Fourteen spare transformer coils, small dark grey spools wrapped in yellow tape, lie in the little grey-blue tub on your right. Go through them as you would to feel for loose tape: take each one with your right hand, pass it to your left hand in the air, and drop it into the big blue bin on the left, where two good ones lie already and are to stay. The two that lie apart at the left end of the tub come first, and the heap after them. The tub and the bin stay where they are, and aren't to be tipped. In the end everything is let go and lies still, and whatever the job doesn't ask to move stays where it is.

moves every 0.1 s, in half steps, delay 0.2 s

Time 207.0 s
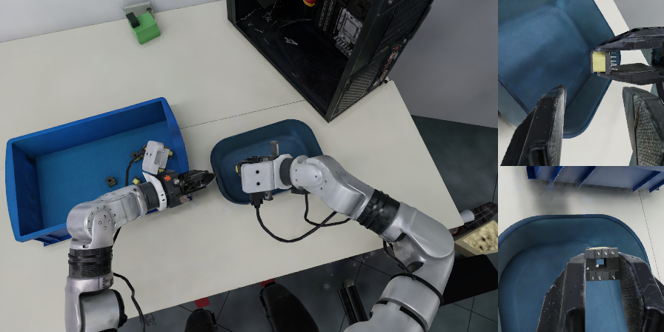C569 R495665311424560525488449585014e566633269 L484660306582535545554426459032e442644244

R493488501506494503490 L505494506
R498490504 L500494503
R498490504 L501494501
R500490506 L501492501
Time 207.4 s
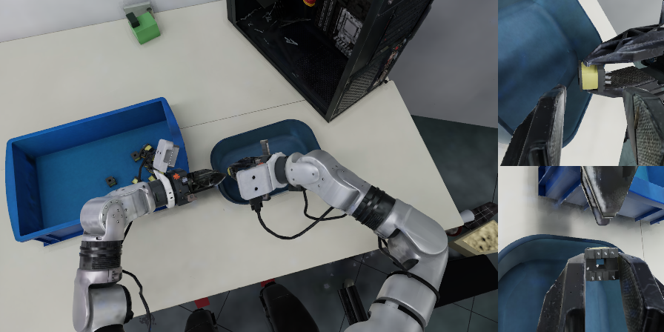C569 R492663309421559519478445580014e565634270 L488661306586531541548424456032e445644246

R498490507 L500492500
R500492506 L500492500
R500492506 L500492500
R500494503 L500494500
R500498503
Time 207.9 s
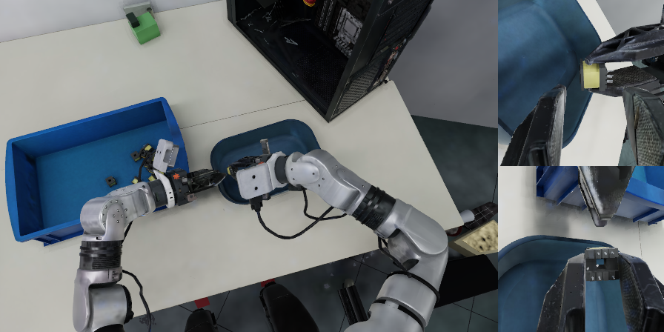C569 R492662309421558520479444580014e565634270 L488661307586530541548424456032e445645246

hold
hold
hold
hold
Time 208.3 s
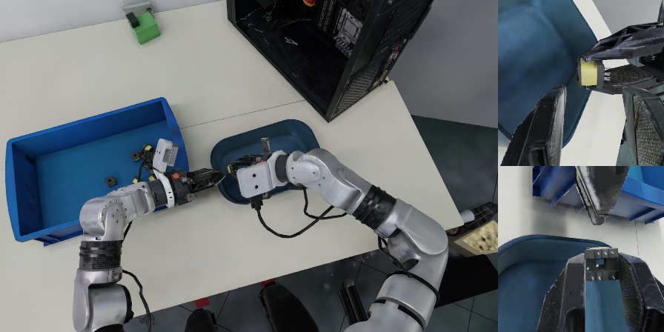C569 R492662310421558520480444580014e565634270 L488660307586529541547423456032e445645247

L508504506
L516508512
L526512517
L529516517
L522512512
L515508511
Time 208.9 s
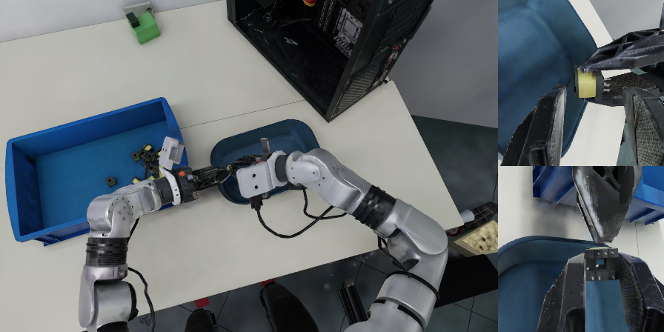C569 R492662310421558520480444580014e564634270 L491661308587528541546423456032e447645248

L508506506
L507506505
L504506502500500503468
L504504502499500501468
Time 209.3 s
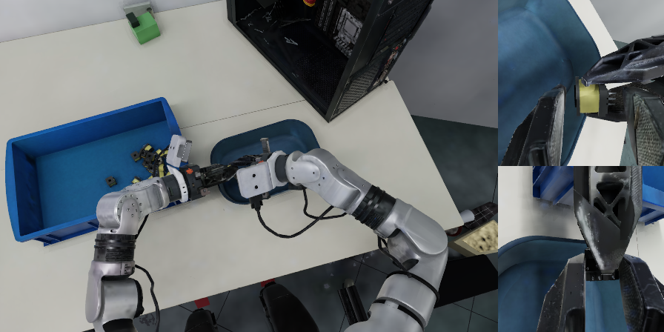C569 R492662310421558520480444580014e564634270 L494661310586529541546423456032e449645249

L504502502499502501482
L504502502500502500485
L503502500500502500485
L503502497500500500485
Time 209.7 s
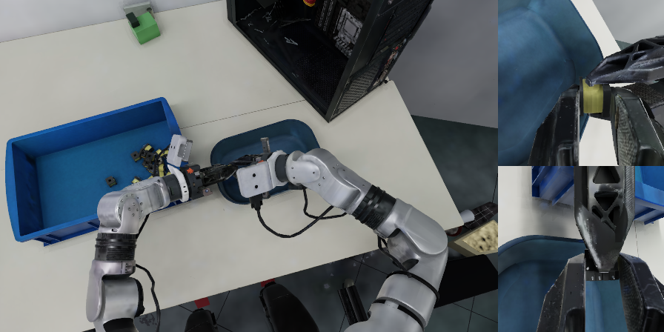C569 R492662310421558520480444580014e564634270 L494662310586529541547423457015e449645249

L501502499
R500500497500498500514
R500500497500498500514
R506496497500500500511 L492498497499500501490
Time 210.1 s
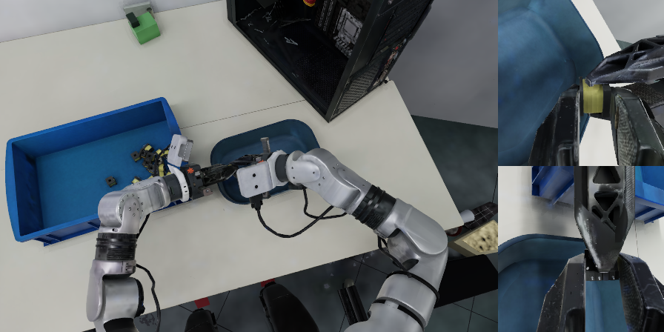C569 R492662310421558521480444580015e565634270 L494662310586530541547423456015e449645249

R513494499 L478494493500498503490
R529484496 L446486495500490511490
R540476490 L419478501499482517490
R551470488 L385476519496468531490
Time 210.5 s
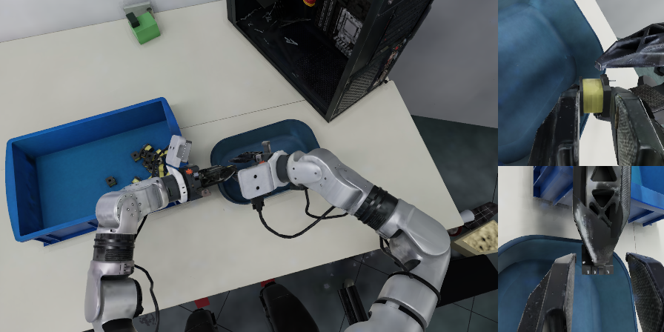C569 R493661309421558520479443579027e566633269 L492662309585531541549424457015e448644249

R550464484 L365476537495458542490
R542470486 L358482552495446554490
R533474489 L352500557492436562490
R523484493 L372534550490432566490
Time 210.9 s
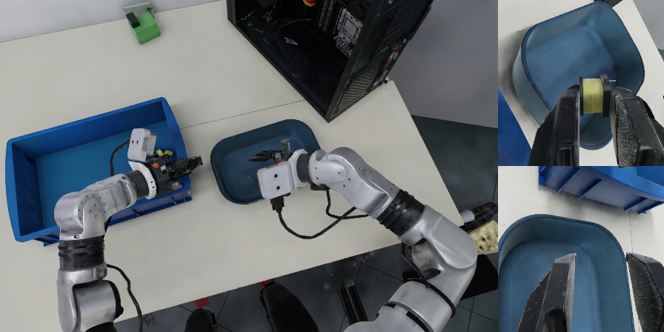C569 R501655308421558521479443579027e572629265 L473658313568548556570436469015e442639247

R519490494 L388556543490428569490
R510496496 L427574529496444555490
R507500499 L447578519499456544490
R507502502 L463562510502472528490
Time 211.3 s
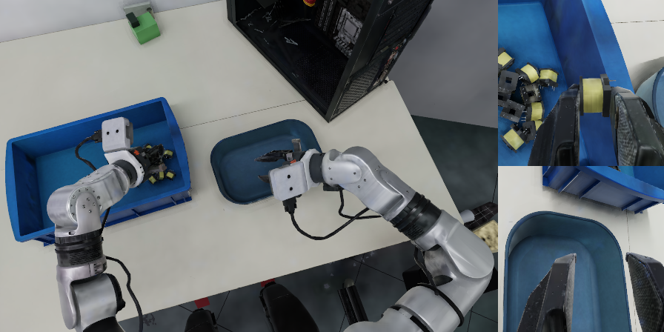C569 R505652306421557520479443579027e574626263 L454665321521570569594467504015e444638249

R507502502 L477540507503482519490
R506502503 L484518504502492511518
R507504505 L489508502501496507518
R506504503 L489500502501498504515
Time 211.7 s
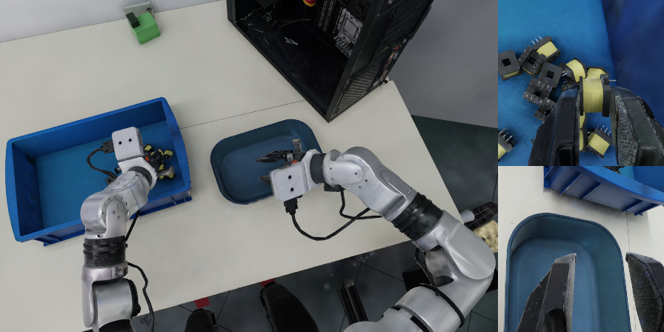C569 R505652306420557520479443579027e574626263 L450676323500572570596481519016e447645248

R504502502 L490500501
L490498501
L490498501
L492500500
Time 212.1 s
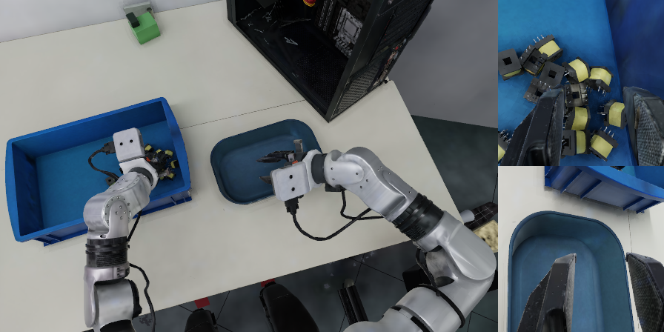C569 R505652306421557520479443580027e575626262 L450677323500571570596481520032e447645248

L494498500
hold
L497488494
L499476490
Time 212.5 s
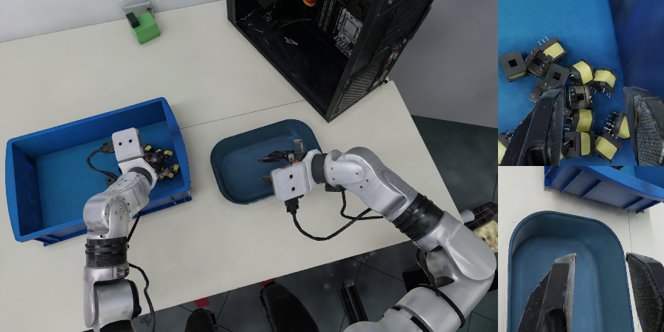C569 R505652306421557520479444580027e575626262 L449677323498571570596483520032e447645248

L500440476507498502500
L504410463514498501500
L505396461522498504500
L506400465527498503500
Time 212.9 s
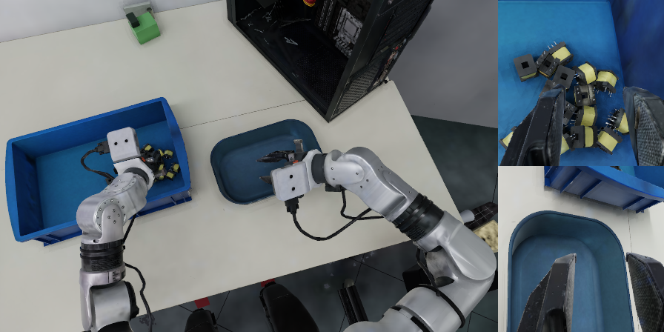C569 R505652306421557520479444580027e575626262 L448671321495570571596485521032e446646247

L504426475524498502500
L504444483520498501500
L505472490508500500500
L503492494
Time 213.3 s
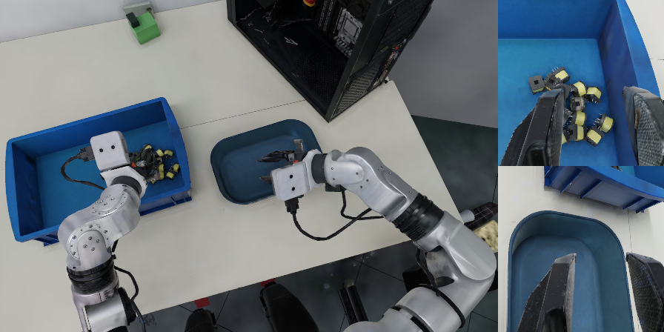C569 R505652306421557520479444580027e575626262 L449655316492558581596484521032e445648244

L504504496
L504502499
L504502499
L504504499
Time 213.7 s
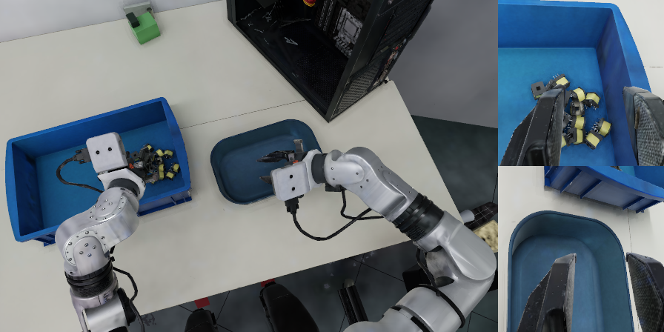C569 R505652306421557520479444580027e575626262 L449652315491556582596484521032e444648244

L503504500
hold
hold
hold
hold
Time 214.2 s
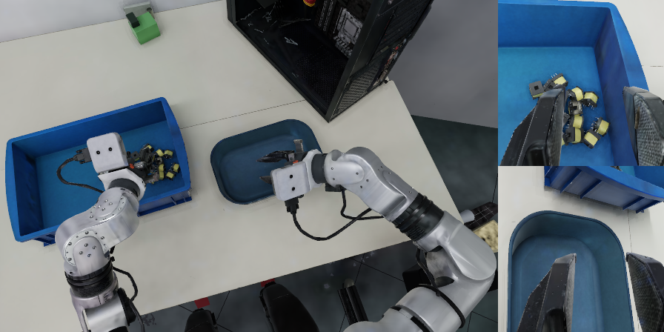C569 R505652306421557520479444580027e575626262 L449652315492556582597484521033e444648244

hold
hold
hold
hold
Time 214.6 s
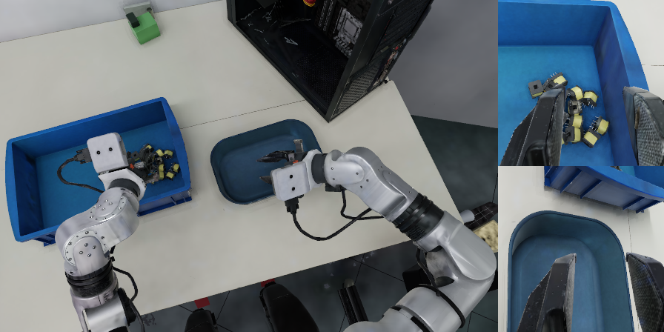C569 R505652306421557520479444580027e575626262 L449653315492556582597484520033e444648244

hold
hold
hold
hold
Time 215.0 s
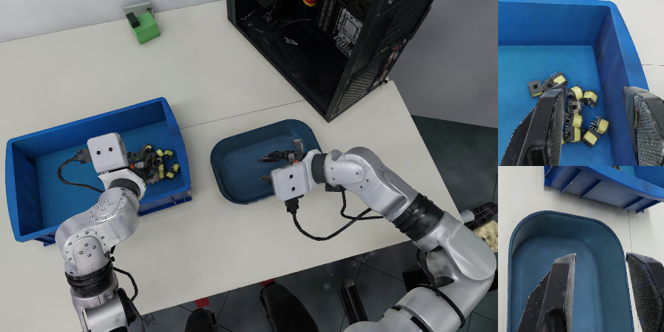C569 R505652306421557520479444580027e575626262 L449653315492556582597484520033e445648244

hold
hold
hold
hold
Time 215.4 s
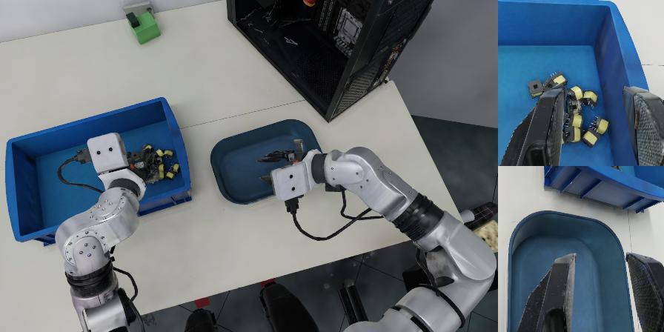C569 R505652306421557520479444580027e575626262 L449653315492556582597484520033e445648244

done
